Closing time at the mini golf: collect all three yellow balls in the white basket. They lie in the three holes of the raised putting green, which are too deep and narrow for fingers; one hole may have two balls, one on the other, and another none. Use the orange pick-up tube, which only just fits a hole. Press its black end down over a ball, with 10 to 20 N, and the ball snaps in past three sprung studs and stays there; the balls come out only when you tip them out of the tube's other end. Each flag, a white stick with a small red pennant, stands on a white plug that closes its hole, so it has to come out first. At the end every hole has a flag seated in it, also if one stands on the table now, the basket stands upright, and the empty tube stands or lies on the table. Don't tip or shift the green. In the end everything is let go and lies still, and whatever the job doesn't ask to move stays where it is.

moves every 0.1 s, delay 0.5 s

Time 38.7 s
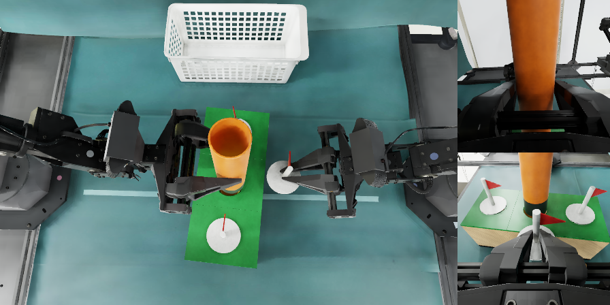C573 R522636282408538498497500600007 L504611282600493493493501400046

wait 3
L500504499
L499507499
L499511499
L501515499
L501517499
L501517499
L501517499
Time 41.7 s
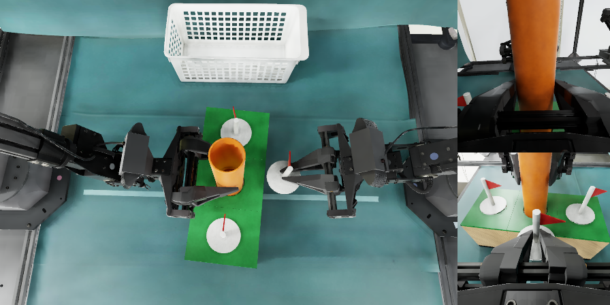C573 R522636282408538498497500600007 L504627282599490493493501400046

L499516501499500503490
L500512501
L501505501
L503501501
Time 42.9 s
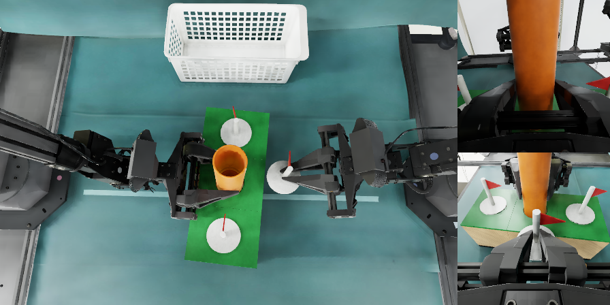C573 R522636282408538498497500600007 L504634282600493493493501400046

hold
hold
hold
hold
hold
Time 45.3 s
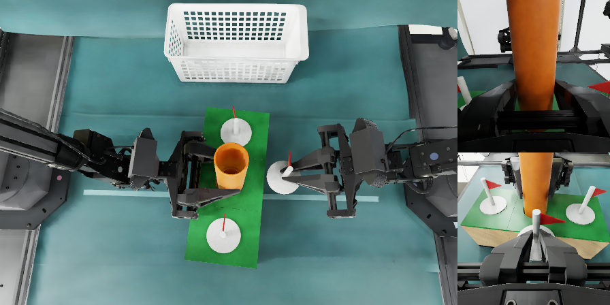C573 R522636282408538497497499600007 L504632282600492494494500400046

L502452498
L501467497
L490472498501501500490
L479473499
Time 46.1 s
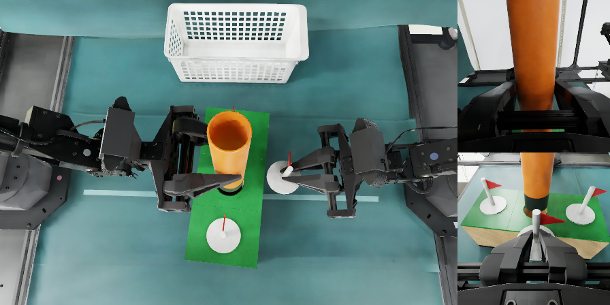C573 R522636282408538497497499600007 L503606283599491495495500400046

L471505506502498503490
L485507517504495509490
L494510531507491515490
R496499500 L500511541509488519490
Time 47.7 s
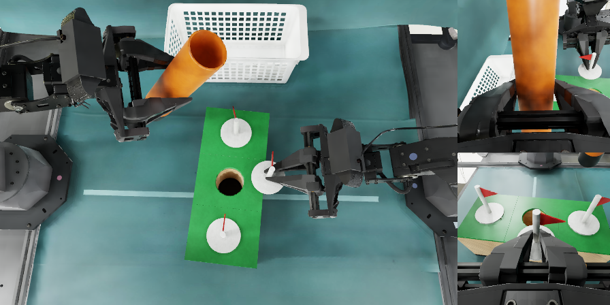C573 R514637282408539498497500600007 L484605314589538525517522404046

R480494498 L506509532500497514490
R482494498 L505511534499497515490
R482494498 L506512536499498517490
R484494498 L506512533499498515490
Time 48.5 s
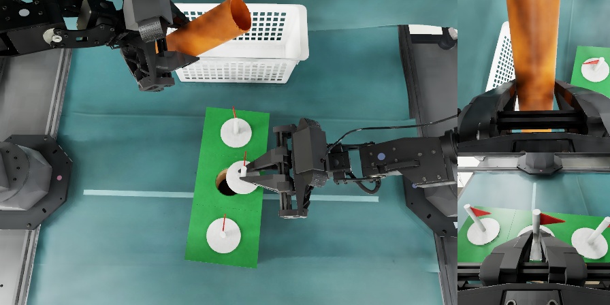C573 R502637282408540498498500600007 L486612336567568531515529405046

R495498498 L504510530497500512490
R496498498 L504509526497500511490
R497497498 L503507521498501509490
R498496498 L504504516499501506490
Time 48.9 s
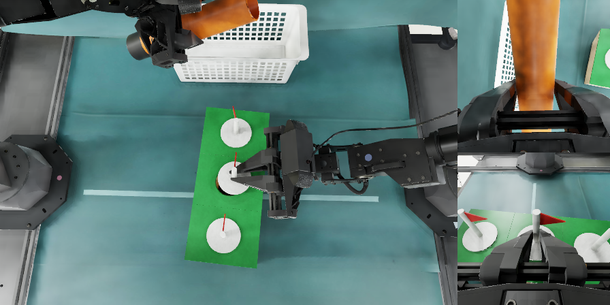C573 R499639282409540498498500600007 L487617348552580530511529405046

R498497498 L503503514499501505490
R498497498 L503502512499501504490
R498497498 L502501511499501503490
R498497498 L503500510499501503490
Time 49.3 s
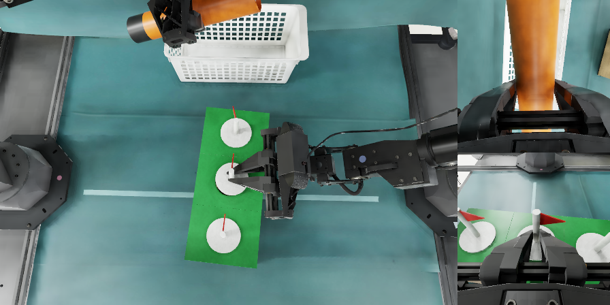C573 R499640282408540498498500600007 L487622357540588526508526404046

R499497498 L502499510499501503490
R499498498 L503499509499501503490
R499498498 L503499508
R499497499 L502498505
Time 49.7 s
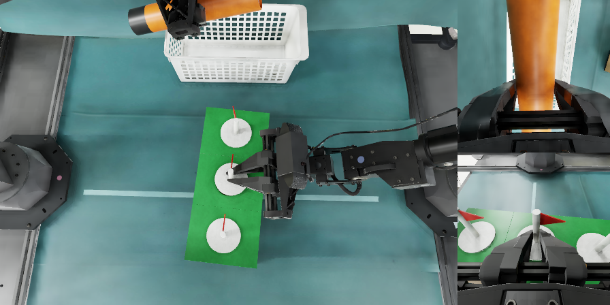C573 R498641282408540498498500600007 L487624360535590524506524403046

R500497498 L502497503
R500497498 L502496501
R500497498 L502496502
R500497498 L502496502
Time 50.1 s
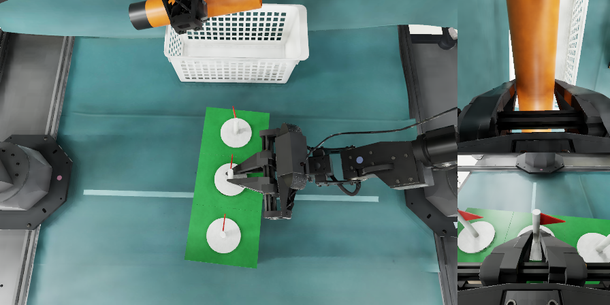C573 R498641282408539498498500600007 L488625363532592523505522403046

R500497499 L502496502
R500497499 L502497501
R500497499 L501498500
R500497499
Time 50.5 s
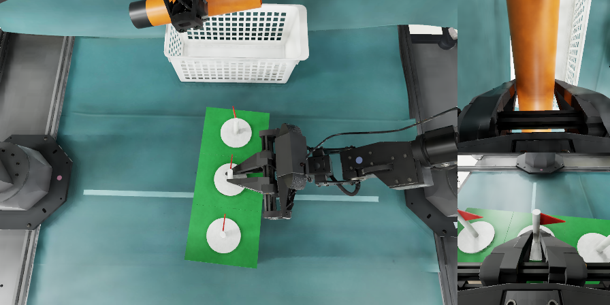C573 R498641282408539498498500600007 L488625364531592523505522403046

R500497499
hold
hold
hold
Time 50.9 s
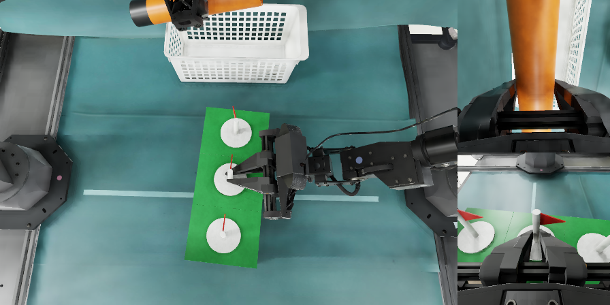C573 R498641282408539498498500600007 L488624364532592523504523403046

hold
hold
R500503499 L502507499499501505490
R500505499 L504515499497501510490
R501509500 L506525498495502516490
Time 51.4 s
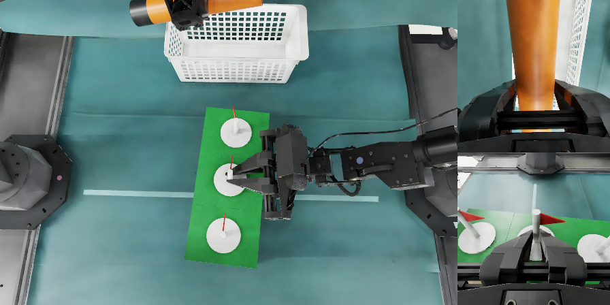C573 R498640282408538498498500600007 L488624364532592523504523403046

R501511501 L508530495494502519490
R501511501 L507529494495501521490
R501510501 L505525494497500522490
R501508501 L503521495499499522490
R501507501 L501518496500499522490
R501507501 L501517497501500522490
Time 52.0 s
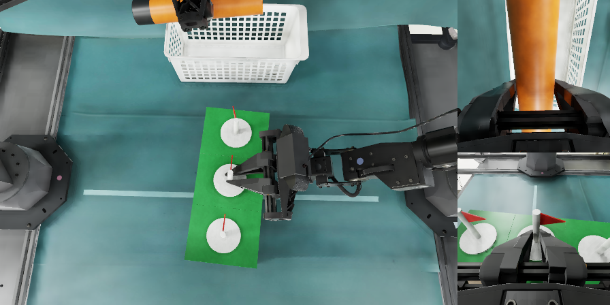C573 R498641281407537498497500600007 L489632365517597518499518402046

R501506501 L500516497501500522490
R500503501 L500512497501500519490
L500508497501501515490
L501502497501501508490
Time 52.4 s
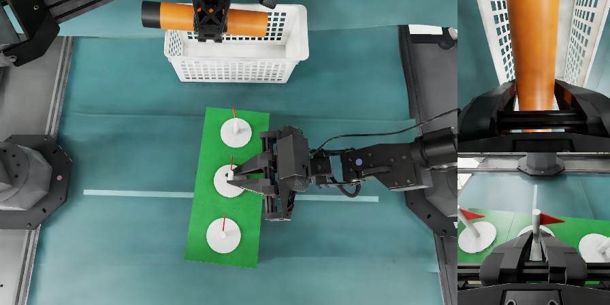C573 R498642281407537498497500600007 L490641365491599514496514401046

L500499497501500504490
L500497497
L499497497
L499497497
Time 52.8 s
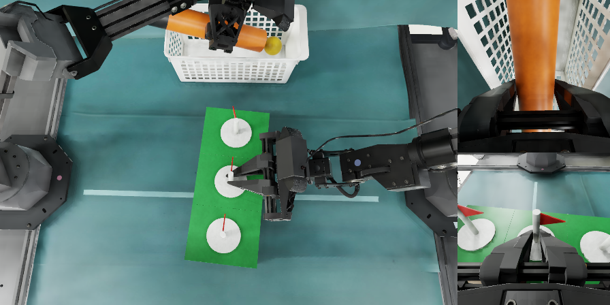C573 R498643281408538498497500600007 L491646365469594515493513401046

L500497497
L500492497500500495490
L500486497500500490490
L499476499500499483490
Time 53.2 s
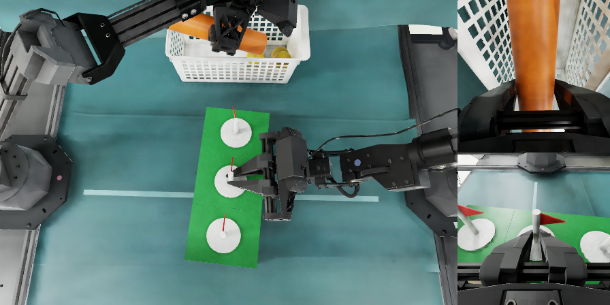C573 R498643281408538497497500600007 L491647365467593515492513401046

L498466500501498478490
L496465503500498476490
L495466503500498475490
L487470492499503480490
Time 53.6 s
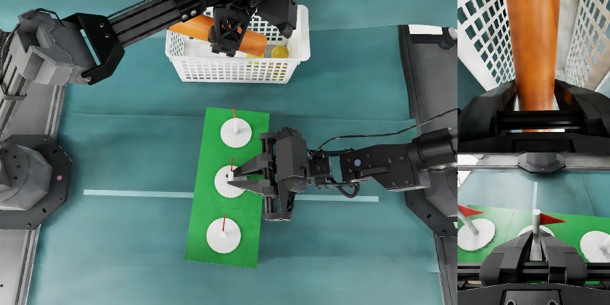C573 R498643281408538497497500600007 L491647363470594515491513401046

L479471482498507485490
L482478481498507491490
L479484477497508496490
L475489473496509499490
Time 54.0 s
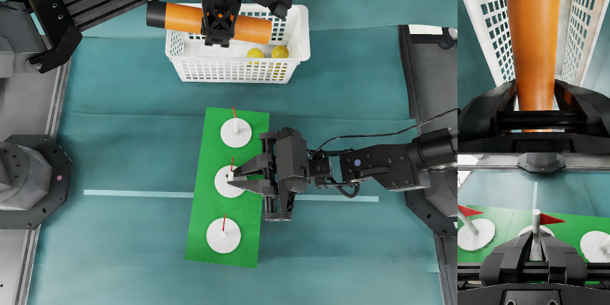C573 R498643281408538497497500600007 L492637363495599515496515401046

L471488469497511500490
L479491477498508500490
L479495476497509500490
L476498471496511501490
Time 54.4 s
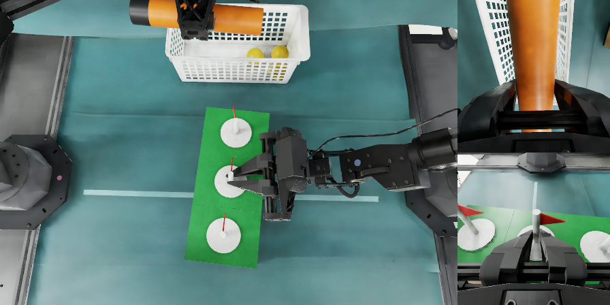C573 R498643281408538498497500600007 L486630358509599513488514402046

L472497465496513501490
L480499474497509501490
L480507474497509501490
L477515471496511501490
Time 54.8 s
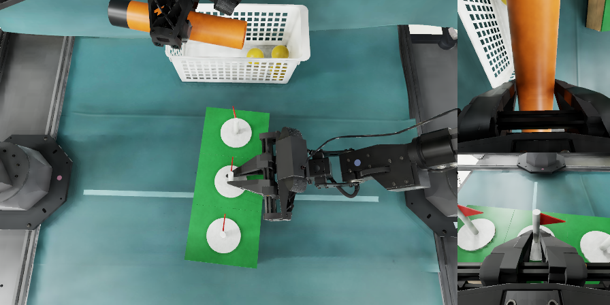C573 R498643281408538497497500600007 L478626350510599509477511403046

L474518468496513501490
L481515476497509501490
L484521479497507501490
L483530478497508501490
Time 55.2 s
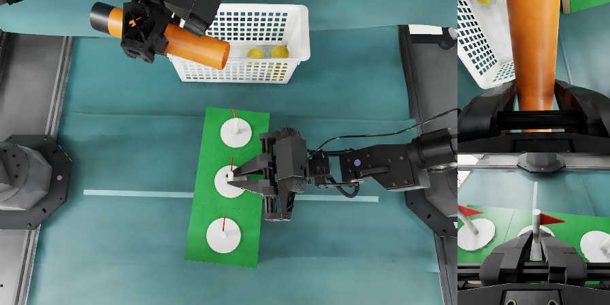C573 R498643281408538497497500600007 L471625341510599506464509407046

L481536475496509501490
L486528481497507501490
L487530483497506501490
L486535483497506501490
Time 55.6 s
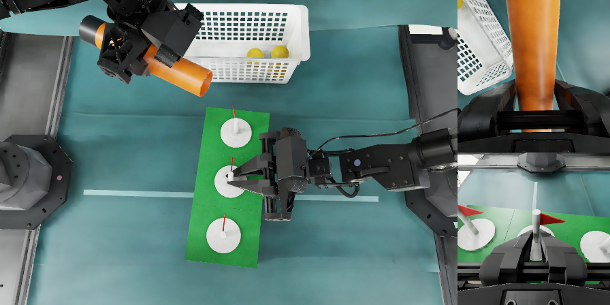C573 R498643281408538497497500600007 L464629333510599503453507412046

L483541480496507502490
L487532484497505502490
L489533486497505502490
L489535487497505502490
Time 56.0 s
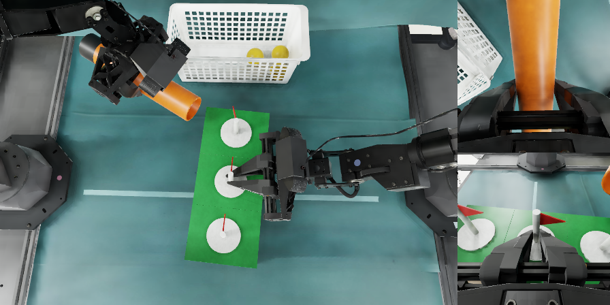C573 R498643281408538497497500600007 L459638327510599500444506417046

L489536487497504502490
L489534488497503502490
L490528489497502503490
L492525491497501503490
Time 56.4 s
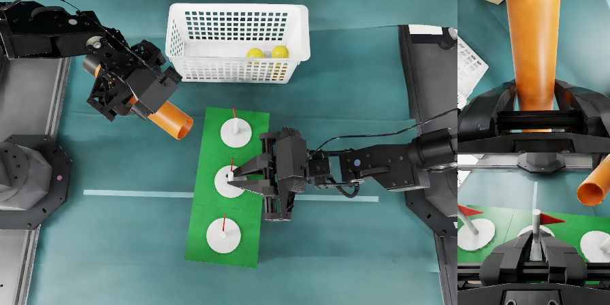C573 R498643281408538497497500600007 L456647323510600498438505422046

L493523493497500503490
L493521494497500503490
L493520494497500503490
L494519494497500503490
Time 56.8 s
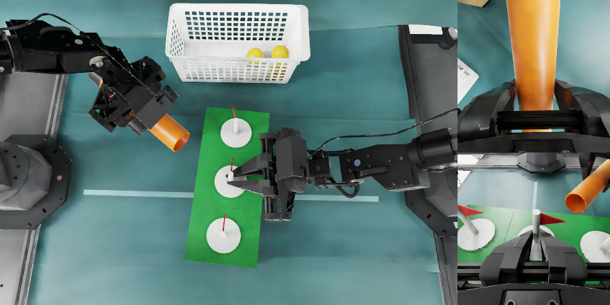C573 R498643281408538497497500600007 L454656321510599498434505425046

L493519494497500503490
L493519494497500503490
L492516494498500503490
L492513494498499503490
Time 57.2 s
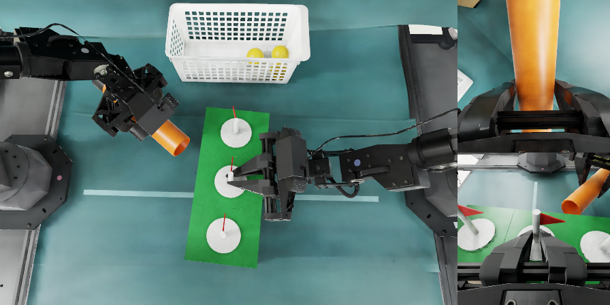C573 R498643281408538497497500600007 L454660320510599497433505425046

L493511494497499503490
L493510495497499503490
L493510495497499503490
L493509495498499503490
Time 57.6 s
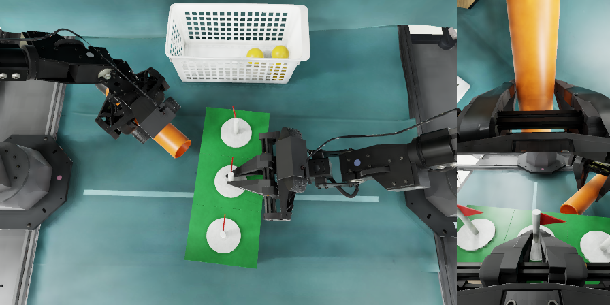C573 R498643281408538497497500600007 L454663320510599497433505426046

L494508496
L496505498
L498502499
hold
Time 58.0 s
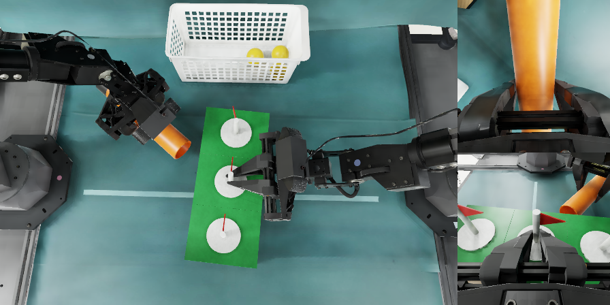C573 R498643281408538497497500600007 L454663319510599496433504426046

hold
hold
hold
hold
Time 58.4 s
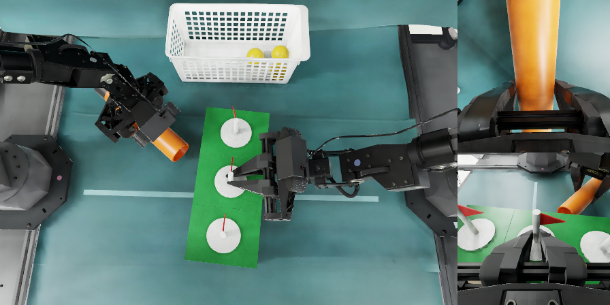C573 R498643281408538497497500600007 L453665319508600495433502426046

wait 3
L500505500
L500510500
L500514500
L500514500
L500509500
L500504500
R500500499499500500530 L500501500500501500523
R500500500499500500530 L499501499500501500523
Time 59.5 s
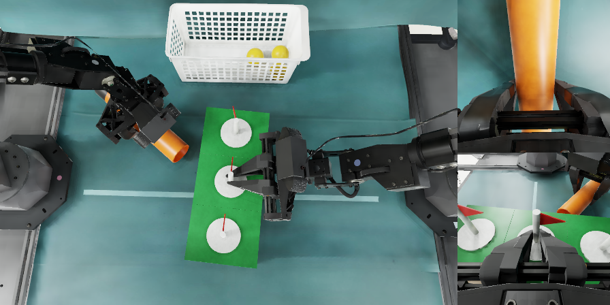C573 R498643281408538497497500600007 L453668319508600495434501425046

R501500500500500500522 L500500500500501500520
L500500500
hold
hold
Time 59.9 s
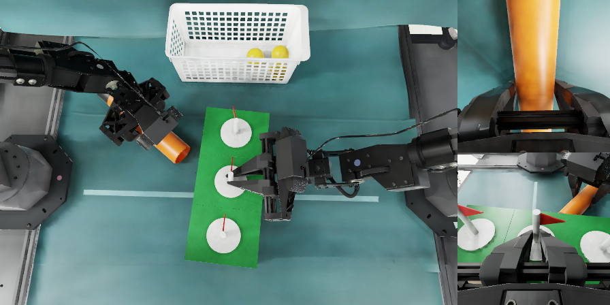C573 R498643281408538497497500600014 L453670319508600495434501425047

hold
R514495501 L500490500
R528490500 L500480500
R525489500 L501481501
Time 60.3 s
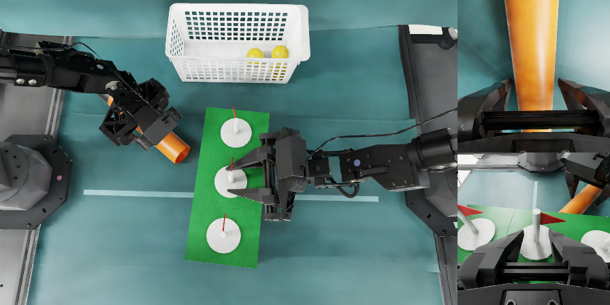C573 R498643281408539497497500600035 L453670319508600495433501425066

R531477500500500500532 L505473503
R539467501500500500532 L505466503
R538464501500500500519 L505454503
R531469501 L505448503
R518484500 L505459503
R508495501 L505473503
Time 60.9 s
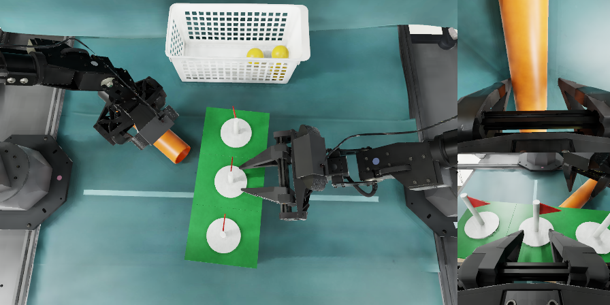C573 R507640282408539498497500600048 L451666318506600494433499426066

R503502500 L505483503
L505485503
R501502501 L505485502
L505486502
